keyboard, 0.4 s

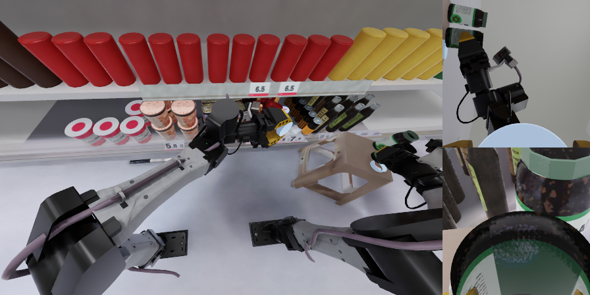R 619 366 193, 37 40 84, 89 9 -44, 44. L 185 269 219, 99 -5 13, -8 -99 15, 46. Camera 572, 3 87 48, 100 -4 0

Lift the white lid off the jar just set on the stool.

R> d9 f3 s7 q4 x11 L> x12
